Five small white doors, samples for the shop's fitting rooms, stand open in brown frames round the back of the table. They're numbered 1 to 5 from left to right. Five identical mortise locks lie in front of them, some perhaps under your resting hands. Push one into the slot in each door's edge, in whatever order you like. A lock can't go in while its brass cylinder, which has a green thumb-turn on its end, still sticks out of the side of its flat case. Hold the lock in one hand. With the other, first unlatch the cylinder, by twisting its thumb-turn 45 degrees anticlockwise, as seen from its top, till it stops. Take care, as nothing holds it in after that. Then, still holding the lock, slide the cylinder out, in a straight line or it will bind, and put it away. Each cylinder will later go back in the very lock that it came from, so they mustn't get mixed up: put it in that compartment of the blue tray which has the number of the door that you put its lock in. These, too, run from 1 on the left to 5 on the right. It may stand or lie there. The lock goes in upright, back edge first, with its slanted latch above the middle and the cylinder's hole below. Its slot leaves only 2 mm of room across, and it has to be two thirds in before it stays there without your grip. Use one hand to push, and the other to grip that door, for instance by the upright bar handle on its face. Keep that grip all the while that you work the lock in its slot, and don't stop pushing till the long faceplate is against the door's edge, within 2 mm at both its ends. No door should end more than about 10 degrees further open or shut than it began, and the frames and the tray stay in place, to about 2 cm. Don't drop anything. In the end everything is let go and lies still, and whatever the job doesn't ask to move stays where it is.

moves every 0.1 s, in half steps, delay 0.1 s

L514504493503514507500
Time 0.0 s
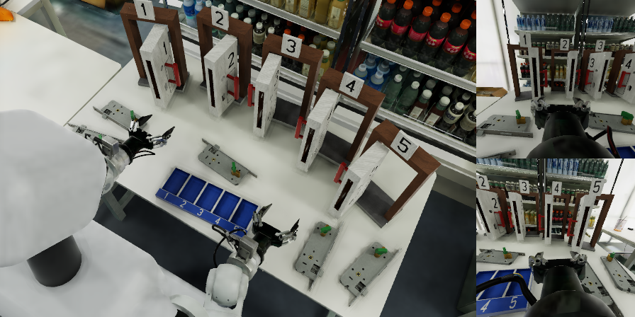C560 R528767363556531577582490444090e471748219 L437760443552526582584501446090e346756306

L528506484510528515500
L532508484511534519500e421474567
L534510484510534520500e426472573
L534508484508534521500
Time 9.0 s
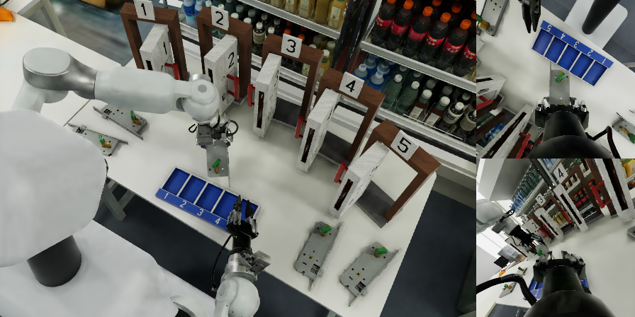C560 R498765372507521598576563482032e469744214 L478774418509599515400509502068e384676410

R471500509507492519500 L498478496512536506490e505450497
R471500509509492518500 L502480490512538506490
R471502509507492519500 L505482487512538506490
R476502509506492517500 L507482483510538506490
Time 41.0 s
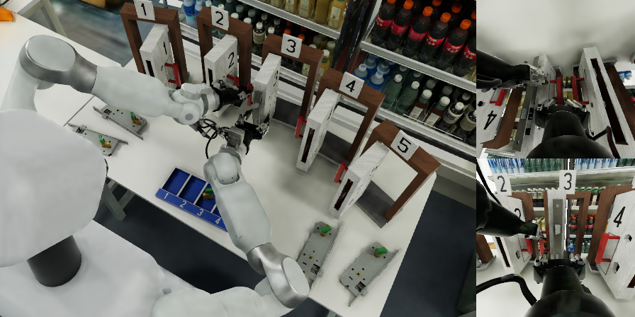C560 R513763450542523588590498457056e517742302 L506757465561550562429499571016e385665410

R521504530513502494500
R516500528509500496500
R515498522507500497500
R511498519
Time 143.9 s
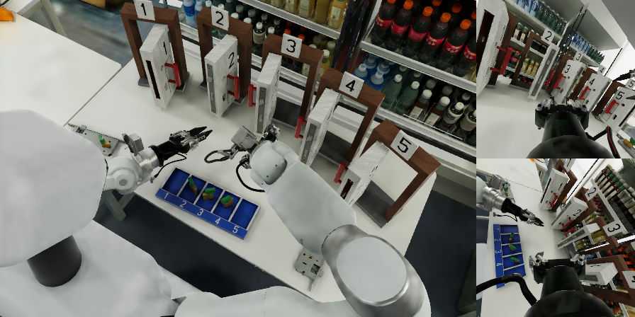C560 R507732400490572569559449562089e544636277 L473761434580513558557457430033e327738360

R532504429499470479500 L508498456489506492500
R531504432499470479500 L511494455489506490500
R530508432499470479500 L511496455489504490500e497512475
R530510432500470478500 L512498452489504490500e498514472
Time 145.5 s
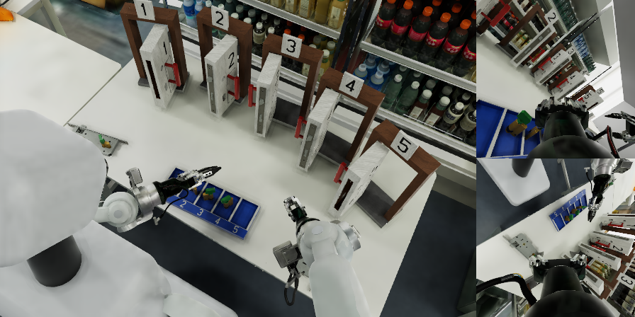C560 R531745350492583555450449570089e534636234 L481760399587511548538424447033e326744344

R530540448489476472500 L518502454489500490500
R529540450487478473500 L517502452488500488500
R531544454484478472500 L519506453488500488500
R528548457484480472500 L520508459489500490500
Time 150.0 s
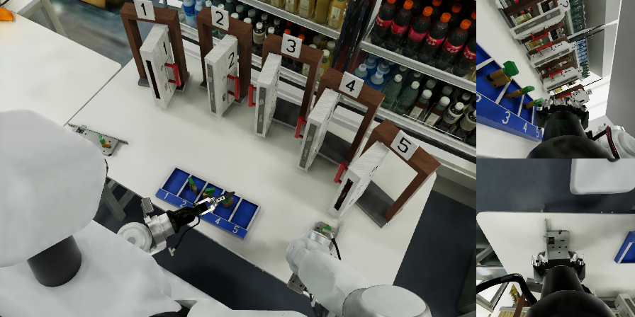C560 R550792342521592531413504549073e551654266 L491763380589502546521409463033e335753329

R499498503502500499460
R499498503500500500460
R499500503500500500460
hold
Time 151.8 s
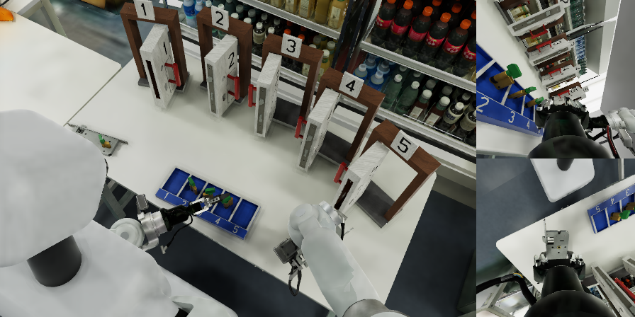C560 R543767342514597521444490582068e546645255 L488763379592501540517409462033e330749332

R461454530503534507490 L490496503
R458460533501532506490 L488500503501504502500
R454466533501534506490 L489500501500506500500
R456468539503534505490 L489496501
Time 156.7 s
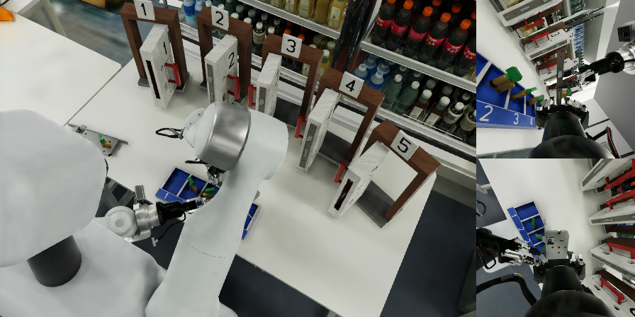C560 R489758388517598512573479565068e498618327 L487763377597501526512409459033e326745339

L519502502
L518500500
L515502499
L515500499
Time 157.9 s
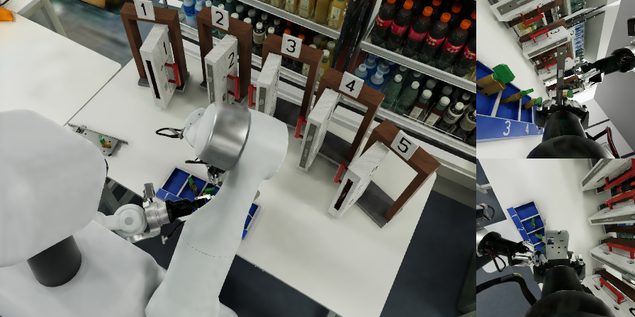C560 R489758388518598512573479565068e498618327 L493763379597501526512409459020e332749340

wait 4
R497500499500500500516
R497500499500500500516
R498500501500498500514
R501504497498500501505 L500480504
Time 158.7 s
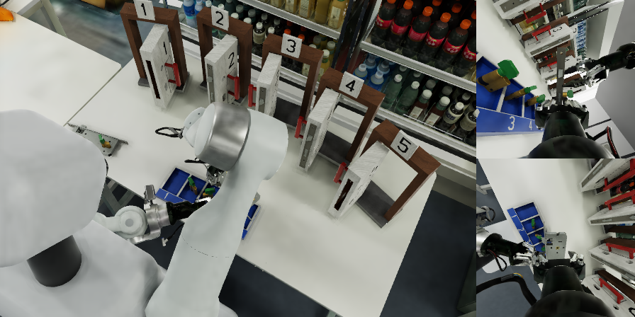C560 R489758389518598513573478565080e497618327 L494766378597503525513409460020e332749340

R500504496 L500480504
R502502495 L500486504
R502502495 L499494503
R502502495 L499496503
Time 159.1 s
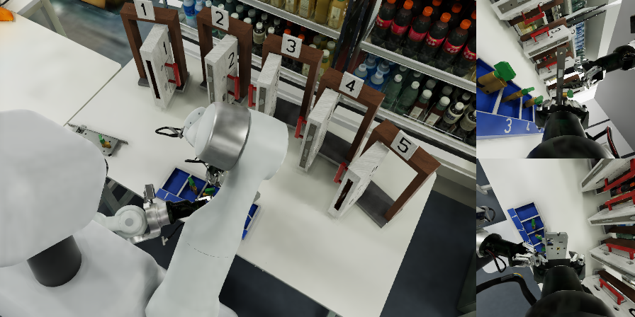C560 R488758389517598513573479565083e498618327 L494764378597501526512409460020e332749340

hold
R493462495
R488424493
R489426501513508505500
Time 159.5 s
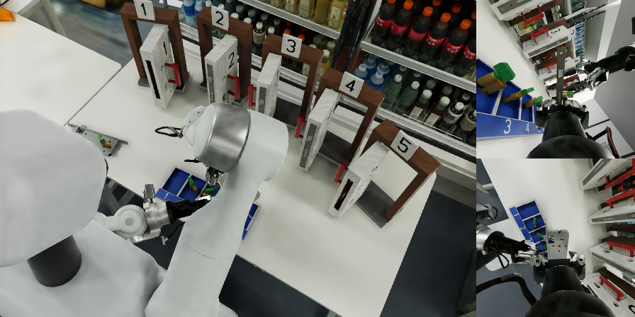C560 R488754387517598511574480565083e498616324 L493764378597501526512409460020e332749340

R498452496522518509500
R507474481525524515460
R515480480526524516460
R520488473522524518463
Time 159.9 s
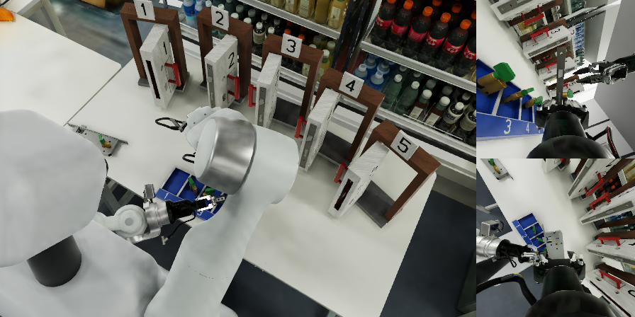C560 R488745386511596524583478551063e500608312 L493764378597501526512409459020e332749340

R520490473522524518482
R521494474522524518493e571512430
R520496473521524521500e574518427
R518500473520524524500
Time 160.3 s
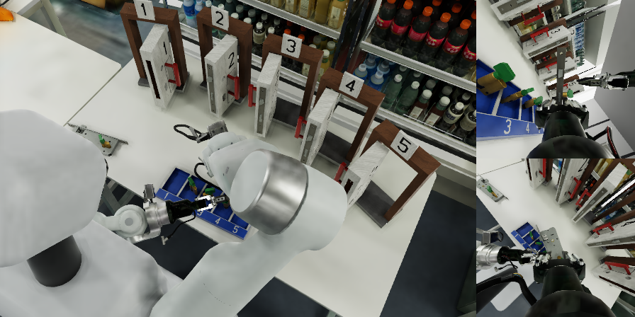C560 R493743381503592539593483532037e513608297 L493764378597501526512409459020e332749340

R521500474520524524500
R523502474518522524500
R523504474518522524500
R520506477517522527500
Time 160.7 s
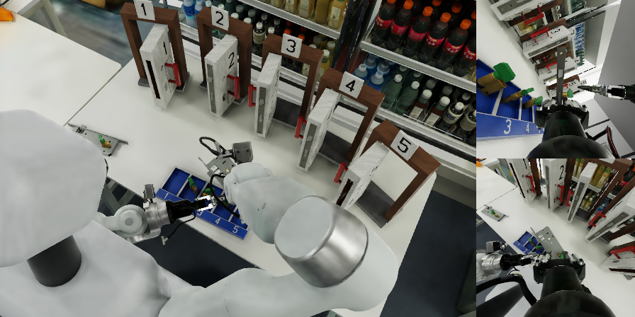C560 R497743376495585552599497514037e526614283 L493764378597501526512409459020e332749340

R520508477516522528500
R523520487511516519500e548554448
R518528496507508510500e536544478
R515528499503506507500
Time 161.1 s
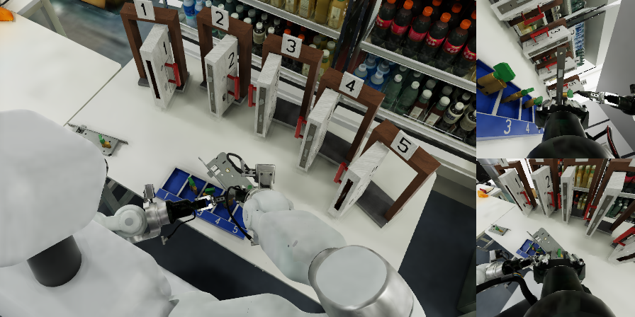C560 R502746372489578561599512503037e536624271 L493764378597501526512409459020e332749340

R513520500503504505500
R507514505
R503512510
R500510513
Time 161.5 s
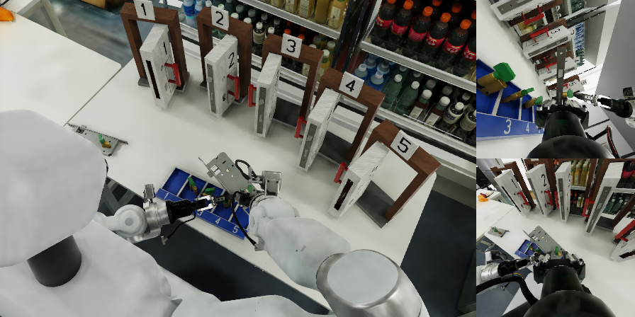C560 R503750372488577562599515501037e539628271 L493764378597501526512409459020e332749340

R500508513
R500508513
R500508513
R502504508502500499487
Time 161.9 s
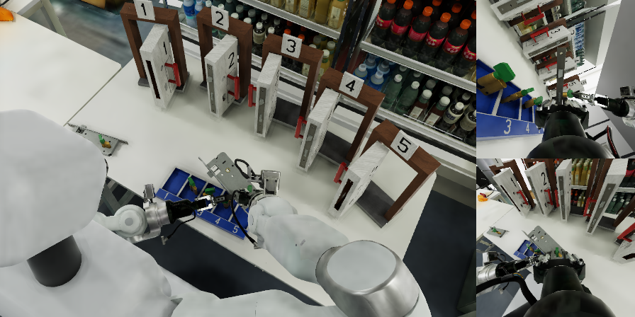C560 R503752374488577562599515501037e539629275 L493764378597501526512409459020e332749340

R503500505502500499487
R502498504500500500491
R502498504
R502498504
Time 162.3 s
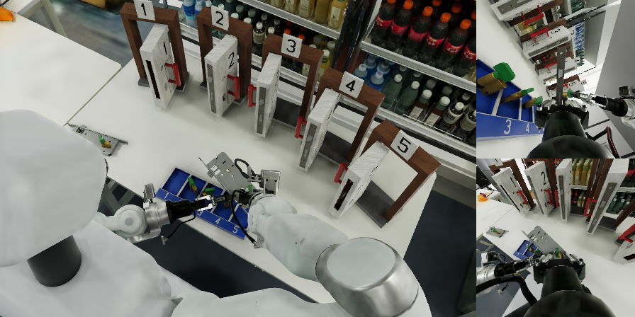C560 R503753374488577562599515501024e540629276 L493764378597501526512409459020e332749340

R502496504
R502498504
R501498502502500499475
R498498501499500498475
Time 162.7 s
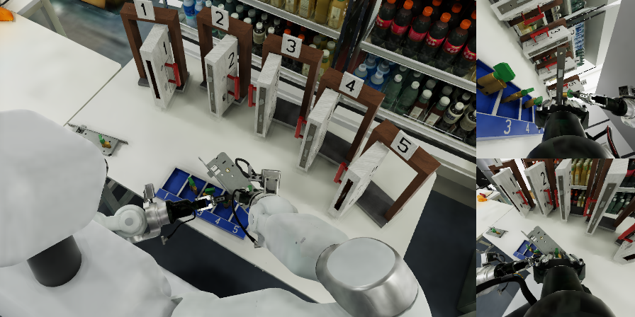C560 R503753375488577563599515501019e540629276 L493764378597501526512409459020e332749340

R499500498499500498485
R499500498500500500492
R502502499500500500492
R502502499500500500492
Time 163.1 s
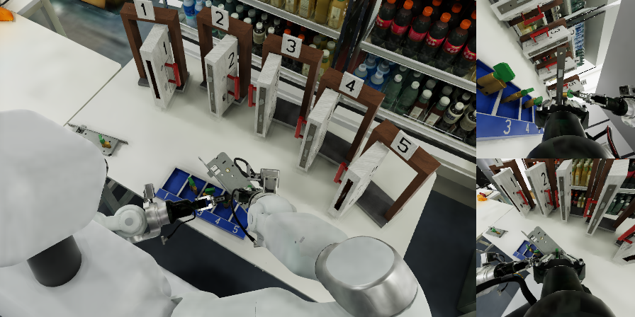C560 R503753375488577563599514501009e539629276 L493764378597501526512409459020e332749340

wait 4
R499500498503488492492
R497500499506474486492
R497500499507470483492
R497500499507470483492
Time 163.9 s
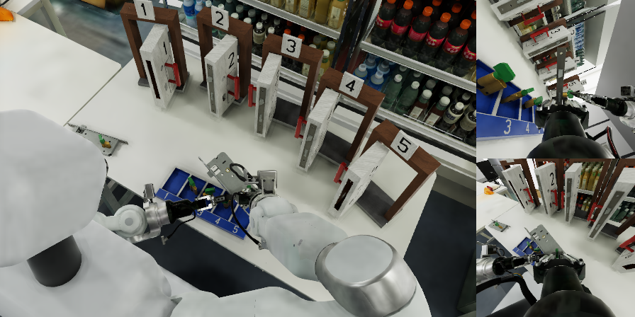C560 R502753375485576564599507514009e539628276 L493764378597501526512409459020e332749340

R498498501509468482492
R498498501509468482492
R500498500507468483492
R500498500508468485492e501502497
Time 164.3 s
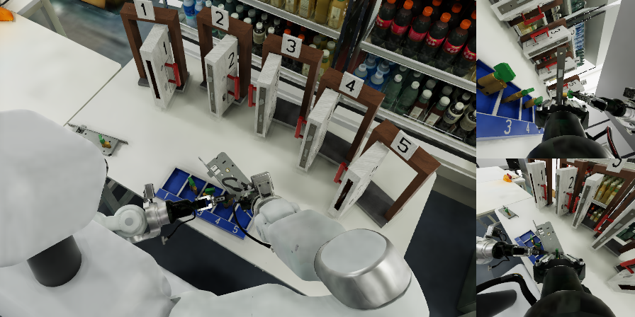C560 R501753375480574564593494537009e538627278 L493764378597501526512409459020e332749340

R500498500508468485492e502504495
R501498502508468485492
R501498502506468484492
R501498502504468485492
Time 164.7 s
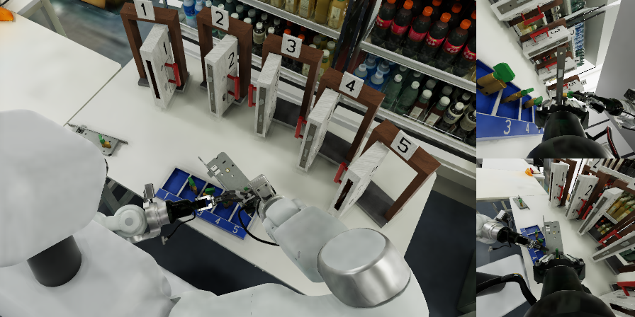C560 R501752374473573562580481558009e537626278 L493764378597501526512409459020e332749340

R503492501503482492492
R504486498
R504484498
R502486499
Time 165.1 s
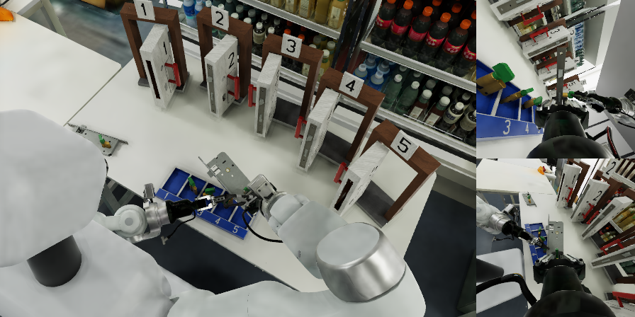C560 R501751374469574560572477566009e536624279 L493763378597501526512409459020e332749340

R502486499
R503484496
R503482496e501498475
R502486499e501500479
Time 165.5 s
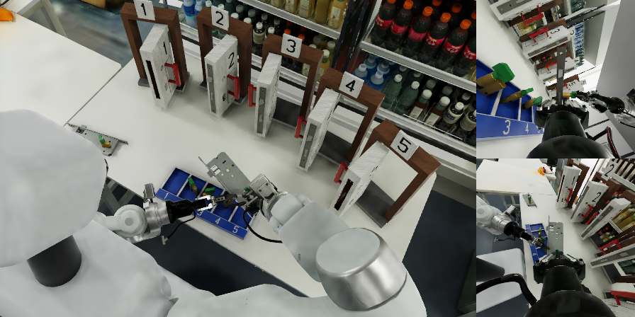C560 R501749373469574560572477566009e535623276 L493763378597501526512409459020e332749340

R502486499500502500492
R499484498
R498482496
R499486498
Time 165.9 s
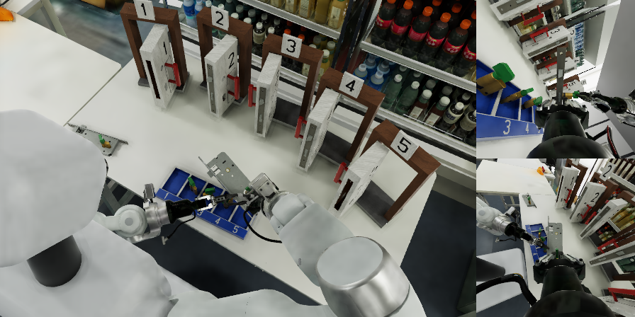C560 R502747372470575560572477565009e534622273 L493763378597501526512409459020e332749340

R498490501
R496494502
R496496502
R497496504
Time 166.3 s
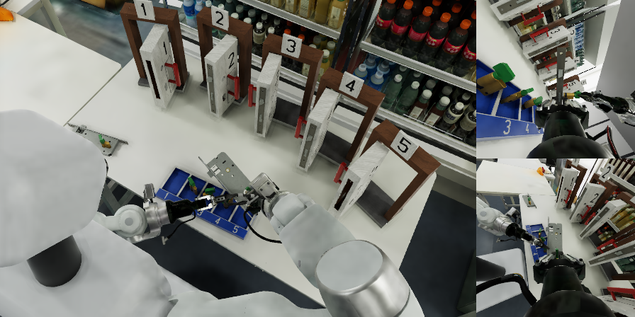C560 R502746371470574560573477565009e534622272 L493764378597501526512409459020e332749340

R497496504
R499496503
R499496503
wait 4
L484492523503492507490
L470482548510484515490
L469472551513484514490
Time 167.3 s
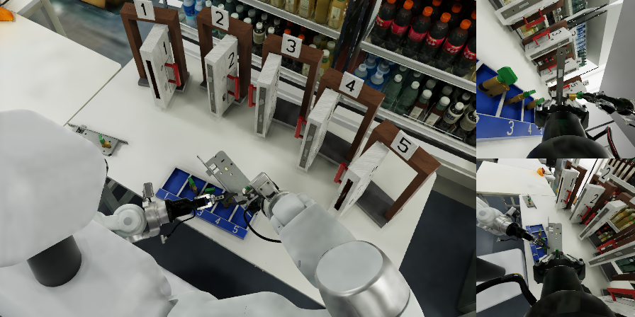C560 R501745372470574560572477565009e534621272 L491764382595505530518411459020e331748340

R473488509493492499492 L465466543512486512490
R445478515488484497492 L456468543512484516490
R440472522487480495492 L454466542514484515490
R441486526485480492492 L455464540515486513490
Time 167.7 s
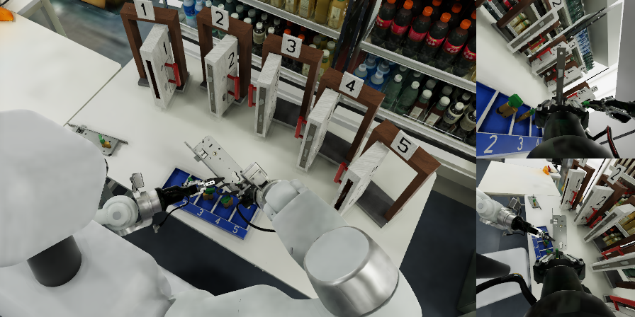C560 R494742373466578553568481571009e530618277 L483759392590513542533418454020e326744342

R440496533486482489492 L452472543513488514490
R434500534484480490492e467488578 L451472546514486515490e476482496
R460502519490488494492e484498545 L471480527509492509490e489492490
R461502525492490493492 L468484526508492507490
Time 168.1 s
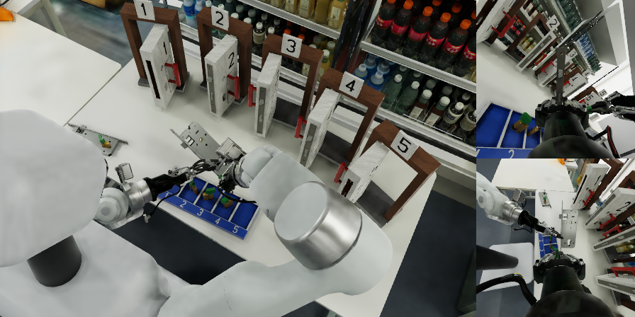C560 R482741379465585540557485581009e523614291 L474754400584518551546426450020e321740343

R453508527486486489492 L456490541513488514490
R435504536486480489492 L446484553517486516490
R466502525492490493492 L467486529509492509490
R465506524492490493492e492516544 L468492531509492509490
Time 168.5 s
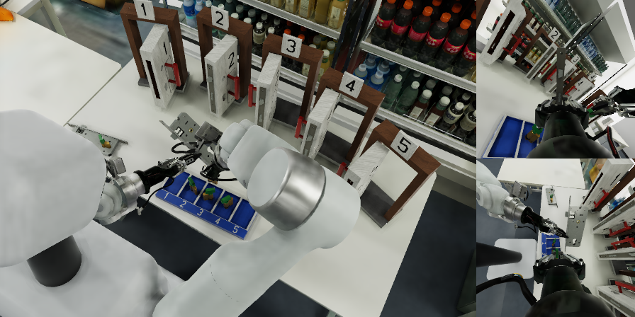C560 R473741385468590529548489587009e516613303 L466752408578520559556435449020e318737344

R453510527487486491492e488526559 L457498541513490514490
R432508535487482491492 L446498555515486517490
R460506528492488493492 L464496535510492511490
R459510526493488495492e495532549 L465498534510492511490
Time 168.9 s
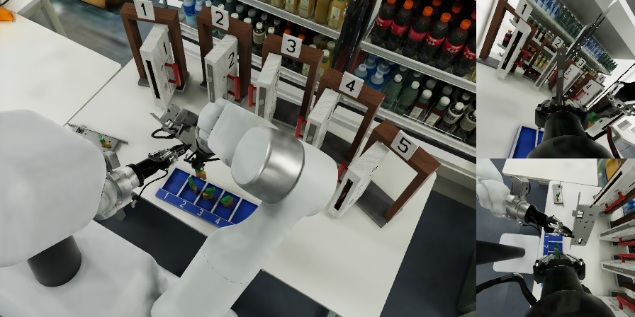C560 R463743389471594519539494592009e511616314 L458752416572523566565444449020e315734345

R452518530488486494492e495546563 L456504543511490514490e490490494
R431520536487482495492 L446508555513486518490e488490494
R456514528493488495492 L459506540510490511490
R464524526496486497492e491542546 L463510538508492512490
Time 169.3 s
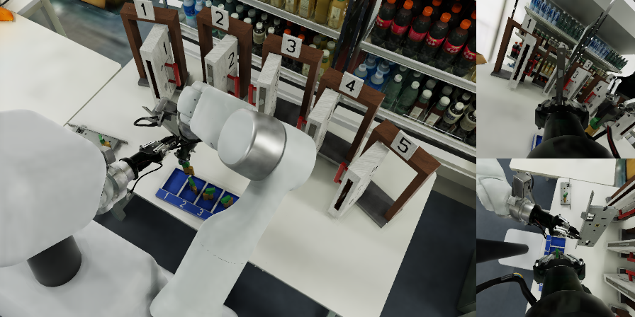C560 R453746395473596509529500596009e506623326 L450752424564524573573454450020e313732345

R462538523495482498492e496560555 L454514547510488517490
R443548525491480500492 L444516558514486520490
R462532518493488499492 L465506539510492511490
R477540516499490503492e510556531 L462508541508490512490
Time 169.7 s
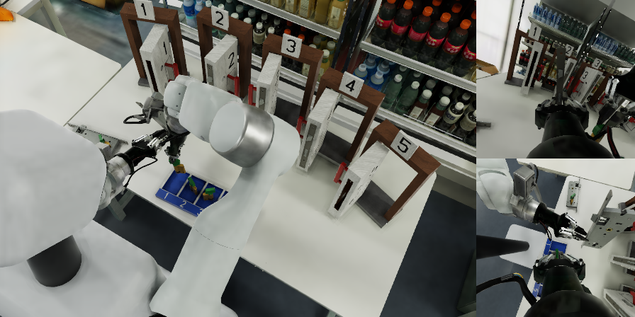C560 R445752399475597501517503598009e504632336 L442755432557525578581465453020e312730346

R484558512503486505492e526568527 L455512549510488517490
R476572505503484510492 L445516557512486521490
R481548502501488506492 L462508541509490514490e501502497
R494542501504494505492 L462508541507490514490e501504497
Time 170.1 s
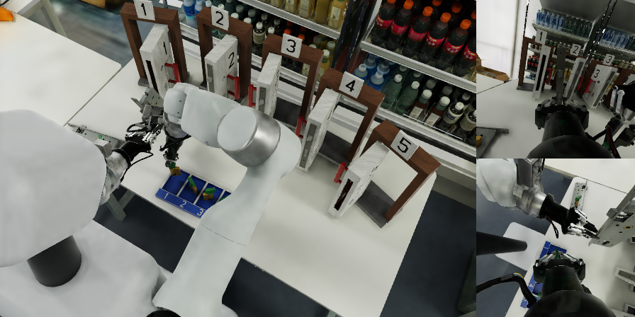C560 R441762401471596500507502600009e506643341 L433758440548526584587477457020e311729347

R496546502507498505492e543562502 L454512547506488517490
R502554495505498506492e550572498 L447516552507486519490
R490538494503500507492 L460504541507490514490
R493526495 L473504535503492512490
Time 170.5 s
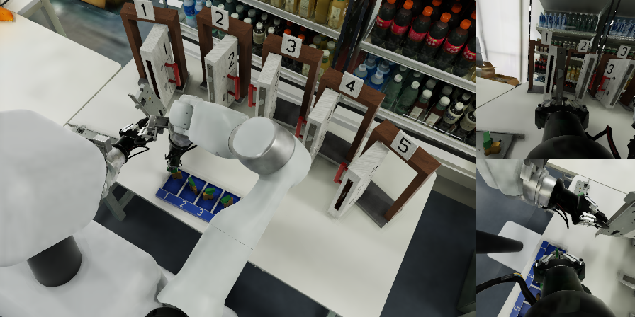C560 R441771402468595504505498600009e512653342 L426761448539528588592488463020e312729348

R496520497e514534502 L480504536503492512490
R499520498e518538500 L482502536505492511490
R496516497 L486504527504494509490
R497512499 L488504521502496508490
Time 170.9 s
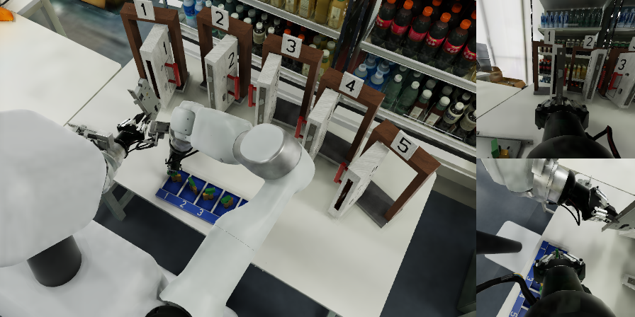C560 R440775402467594504505497600009e515658342 L422763453532529590594496467020e314731350

R500510500 L489502519503496505490
R500510500e509524500 L491500518503496505490e508512498
R501512502e511526499 L490502516503496505490
R497512499 L489498519503494505490
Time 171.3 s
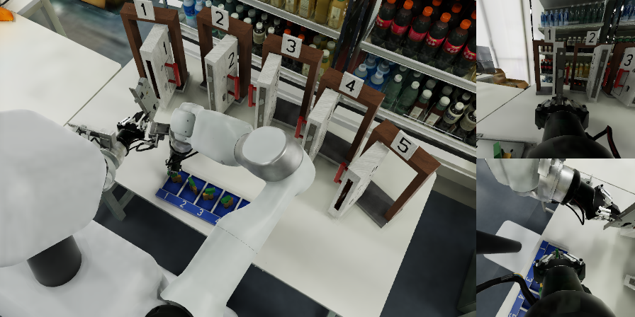C560 R440776402467594505505497600009e515661342 L421765456529530591595500469020e315732350

R499508498 L489496519503496505490
R500504500 L494494512
L496496506
L495494504
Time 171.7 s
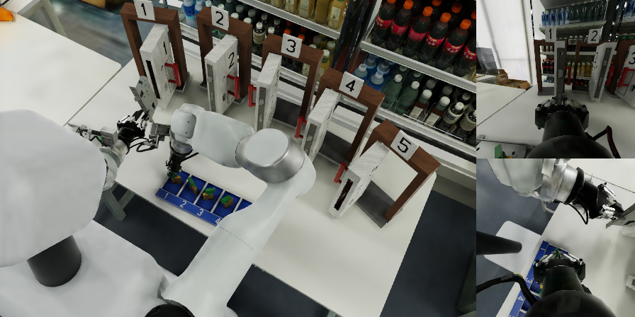C560 R440777402467594504505497600009e516663342 L420765458527531591596502471020e316733350

L495494504
L497496504
L499496503
hold
hold
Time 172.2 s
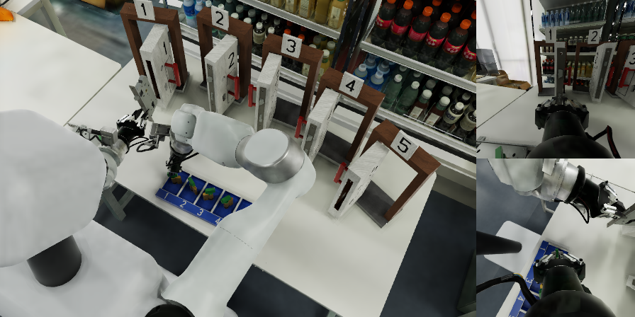C560 R440777402467594504505497600009e516663342 L419764458527530592596503471020e316733351

hold
R500502500500500500522
R500502500500500500521
R500500500500500500518
R499500498500500500505
hold
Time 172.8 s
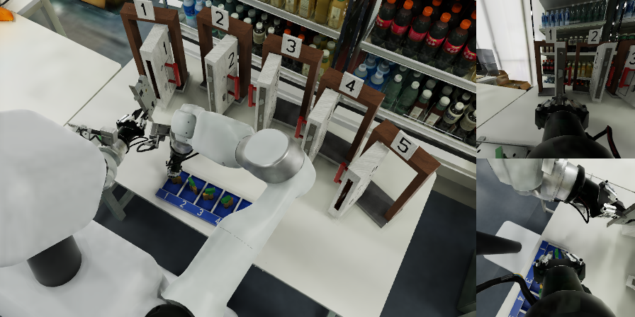C560 R440778402467594504506497600028e516663341 L419764458527530592596503471020e316733351

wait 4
R511468499
R521436499
R528426511513490494505
R525436515525482488505
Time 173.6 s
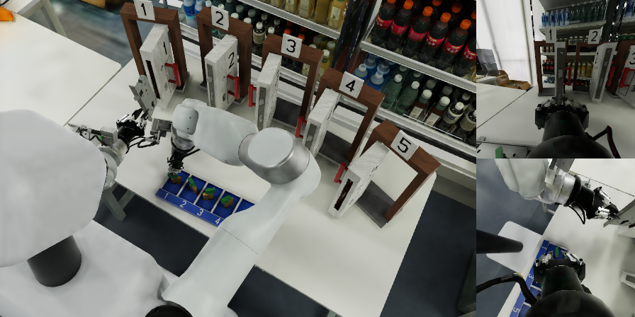C560 R443770402468595505504496600029e518658339 L419764458527530592596503471020e316733351

R515450517528476489500
R515460522528474489500e514472478
R517468530527474487500e510482484
R511470532525472488500
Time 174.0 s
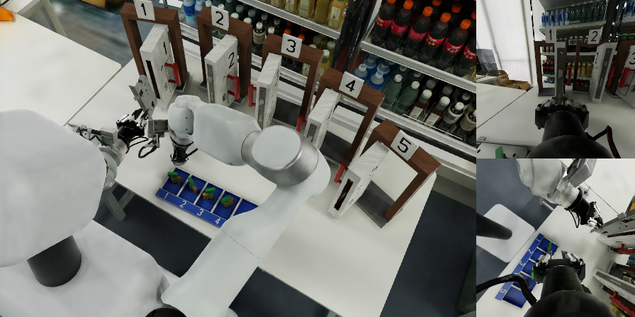C560 R447761406475595519486477596033e519649335 L419764458527530592596503471020e316733351

R508472540525472488500
R515478544526474485500
R512484543523474482500
R512484543522472481500e497502504
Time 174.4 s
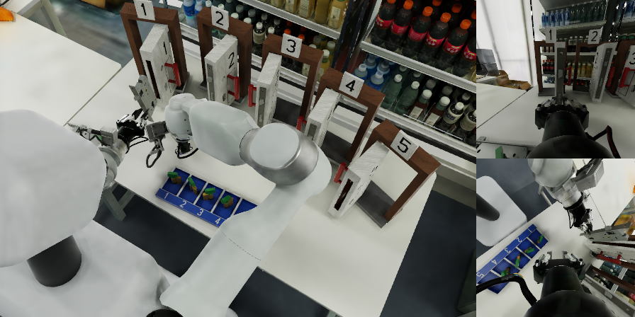C560 R448755414479592533465462585033e519646334 L419764458527530592596503471020e316733351

R510482548523472482500e502508504
R506484546519474484500
R507484548520474482500
R511484550522472481500e495504507
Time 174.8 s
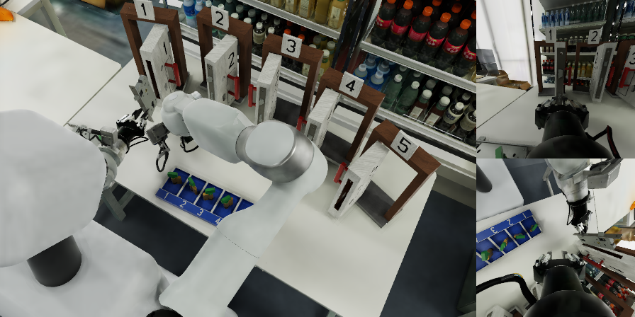C560 R449752423483588543443455569033e517645335 L419764458527530592596503471020e316733351

R513486549522472481500e501512506
R506488546520474482500
R505488547520474482500
R508490545520474482500e499512507
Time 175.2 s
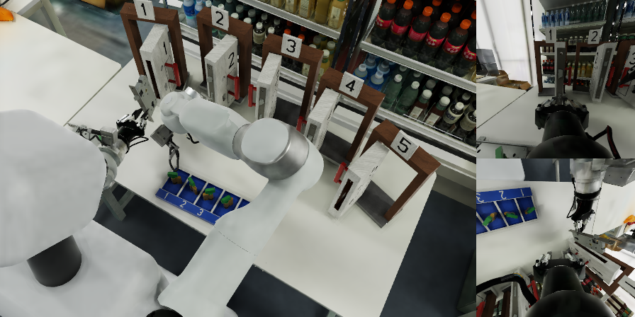C560 R450749433485583554425455548033e515645336 L419764458527530592596503471020e316733351

R511490546522474481500e507520505
R505492542522476481500
R505492542522476481500
R507492541522474481500e507522505
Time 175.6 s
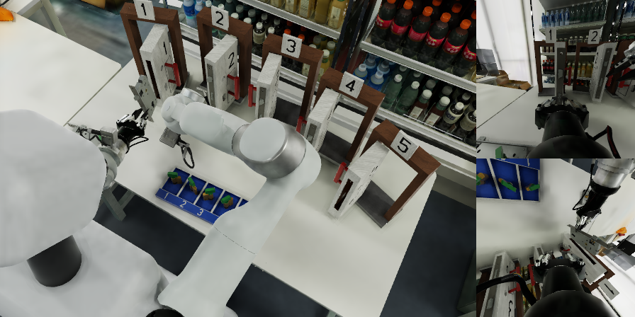C560 R451746442484575564412460525033e515647337 L419764458527530592596503471020e316733351

R509492542524476482500e517532503
R506498539523478484500
R502500537523478484500
R506500539525478483500e510532506
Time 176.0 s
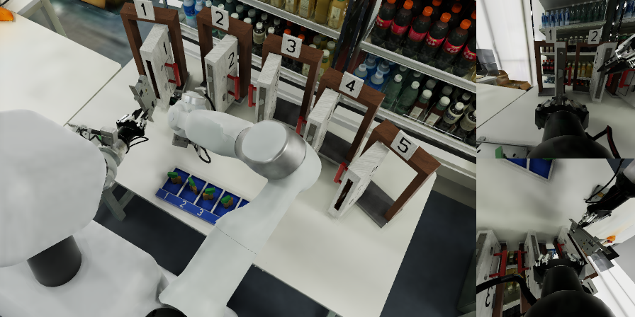C560 R451744450481564574404470501033e516651338 L419764458527530592596503471020e316733351

R503504539527478483500e514546506
R502508537527480487500
R499508534527480487500
R500512533529480486500
